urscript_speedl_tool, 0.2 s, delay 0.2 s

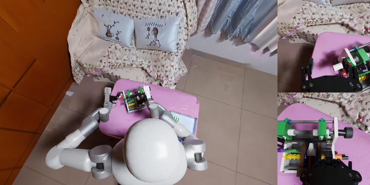R 37 1089 405, -20 70 68, 96 1 28, 0. L -228 1044 407, 5 58 81, 100 1 -7, 69. Camera 1262, -1 93 37, 100 2 0

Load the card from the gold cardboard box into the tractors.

speedl(in_tool([0.000, 0.001, 0.000, -0.01, 0.00, 0.00]), a=5) # right
rq_move(255) # right
speedl(in_tool([-0.008, 0.006, -0.002, -0.01, -0.01, -0.01]), a=5) # left
rq_move(15) # left
